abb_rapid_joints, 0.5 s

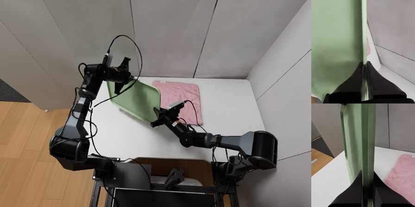R joints 70 91 -43 52 -36 -25, 249 56 248, 73 63 -27, 59 -78 -22, 10. L joints -10 82 -85 -17 61 -71, 360 184 348, 53 -37 -76, 71 -30 64, 6. Camera -124 48 953, 50 2 -87, 4 -100 0
T_ROB_R: MoveAbsJ [70.0,90.7,-42.8,52.2,-36.2,-25.3], vmax, fine, tool0;
T_ROB_R: g_MoveTo 9.6;
T_ROB_L: MoveAbsJ [-9.6,81.5,-84.5,-17.4,60.6,-70.9], vmax, fine, tool0;
T_ROB_L: g_MoveTo 6.0;

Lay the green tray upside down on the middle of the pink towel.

T_ROB_R: MoveAbsJ [69.7,90.7,-42.8,52.2,-35.7,-25.0], vmax, fine, tool0;
T_ROB_R: g_MoveTo 0.0;
T_ROB_L: MoveAbsJ [-9.1,81.3,-85.4,-16.9,59.0,-72.7], vmax, fine, tool0;
T_ROB_L: g_MoveTo 0.0;
